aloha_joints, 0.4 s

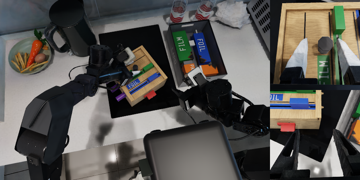R joints 40 80 -28 -26 -22 3, 304 -163 175, 73 28 -62, 36 -93 0, 44. L joints -32 124 -90 -3 -24 33, 443 -27 118, 27 -75 -60, -94 -33 -1, 38. Camera 162 40 743, 29 -7 -96, -24 -97 0
[-0.559, 2.172, -1.577, -0.053, -0.422, 0.567, 0.38, 0.701, 1.389, -0.493, -0.452, -0.380, 0.046, 0.43]

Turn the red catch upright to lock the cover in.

[-0.548, 2.152, -1.565, -0.027, -0.430, 0.580, 0.42, 0.818, 1.643, -0.783, -0.162, -0.460, 0.206, 0.42]
